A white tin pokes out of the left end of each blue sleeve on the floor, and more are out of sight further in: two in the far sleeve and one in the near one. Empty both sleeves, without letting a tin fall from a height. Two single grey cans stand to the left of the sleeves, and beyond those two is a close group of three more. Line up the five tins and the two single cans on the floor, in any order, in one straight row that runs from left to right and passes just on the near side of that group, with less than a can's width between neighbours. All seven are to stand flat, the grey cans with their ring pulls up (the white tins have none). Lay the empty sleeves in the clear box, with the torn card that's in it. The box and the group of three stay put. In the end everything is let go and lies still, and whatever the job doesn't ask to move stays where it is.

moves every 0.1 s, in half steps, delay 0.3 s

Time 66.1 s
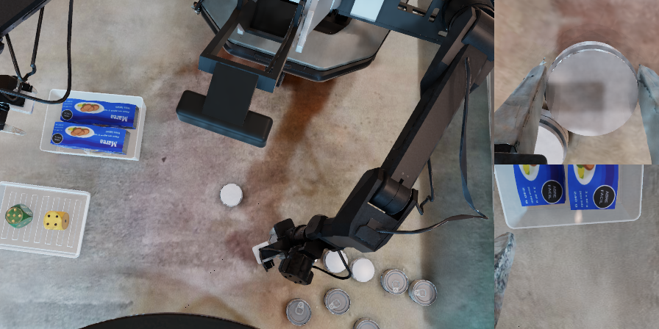C580 R369736324529595495484500401093 L519777245468594488463500593062

L504506494500498500518
L508504499502500499515
L510508505
L510510505
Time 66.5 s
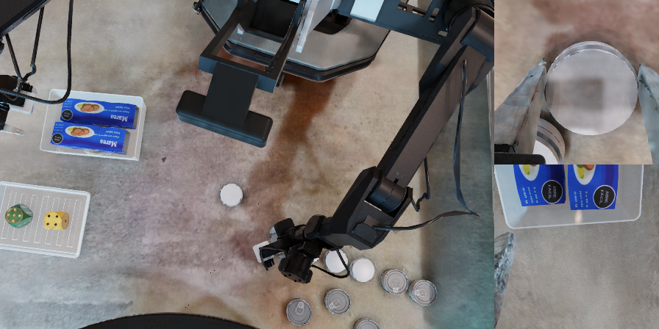C580 R369736324529595495484500401093 L519781245468594488463500593069

L510510505
L510510505
L509482507
L505452509
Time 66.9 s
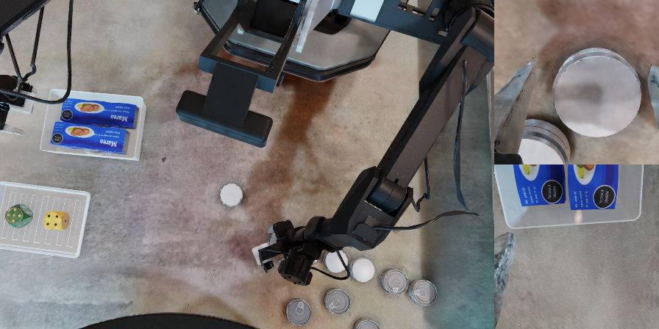C580 R369736324529595495484500401093 L519780244468594487463500593078

L476428523498500501500
L449420535495498504500
L430448561498502507506
L435482568500502506506
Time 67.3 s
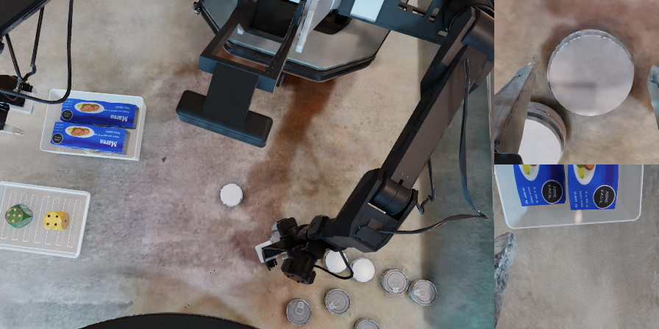C580 R369736324529595495484500401093 L521776246469594488463499593078

L446506568
L466508548
L460504548501502504500
L453502548
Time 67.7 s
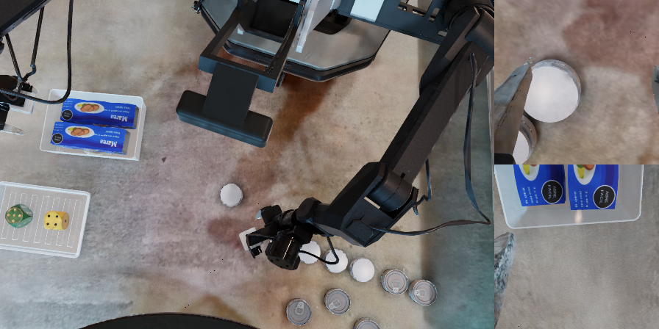C580 R369736324529595495484500401093 L509767253466593485462501592083

L444504558499500504500
L458504549
L465504544501502502507
L463502539499500503507
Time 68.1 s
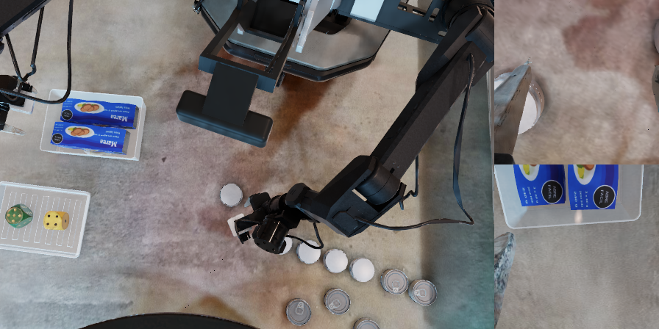C580 R369736324529595495484500401093 L503768260465592484462501592083

L461502539
L464504542
L473504533
L475498519499500503500
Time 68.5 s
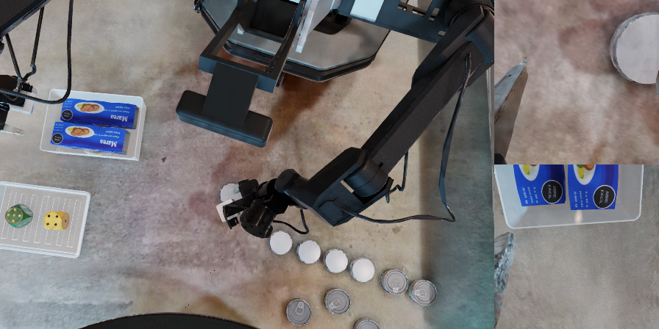C580 R369736324529595495484500401093 L495769269463592485462500593089

L478498516
L483500517
L484500516
L484500516
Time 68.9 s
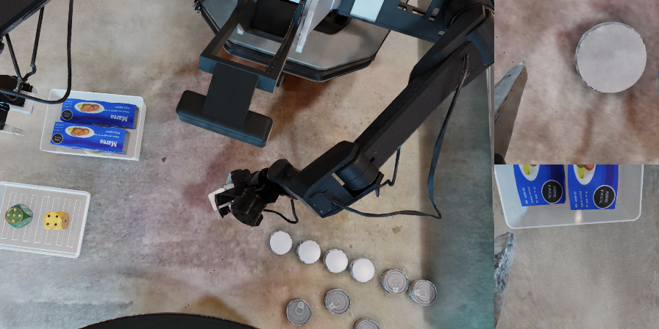C580 R369736324529595495484500401093 L491770275462591486463499593090

L484498514
L486498514
L491500510
L496500506
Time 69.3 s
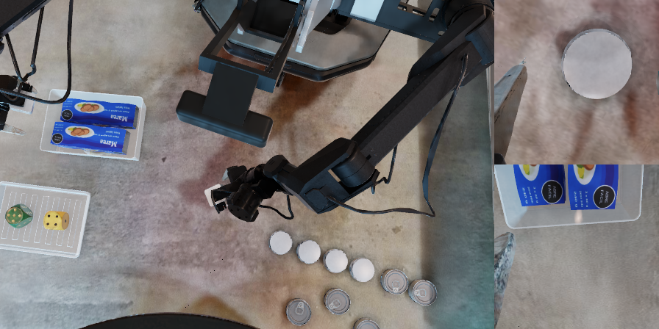C580 R369736324529595495484500401093 L489770277462591485463499593090

L497500503
L497500503
L497500503
L497498503
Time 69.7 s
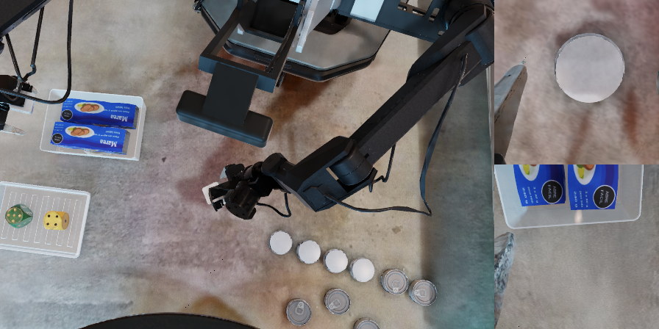C580 R369736324529595495484500401093 L487770278461591485463499593090

L498498505
hold
hold
hold
hold
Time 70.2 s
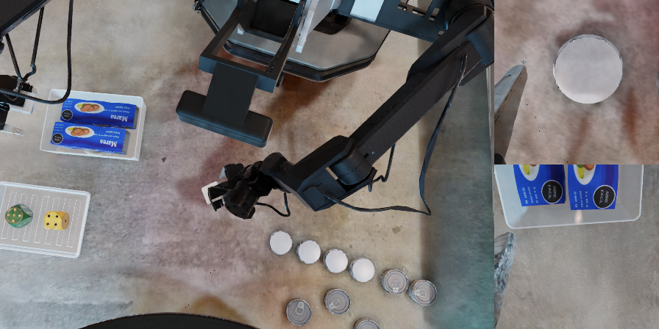C580 R369736324529595495484500401093 L487770278461591485463499593090

L499518498
L497536499
L498550501
L504554501
L507548495
L504540494
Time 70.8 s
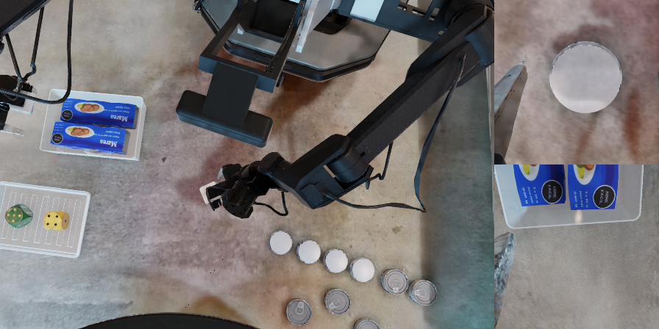C580 R369736324529595495484500401093 L485772278461591484462500593090

L502524495498500501460
L503510497498500501460
L503502497499502503460
L503502497501502502460
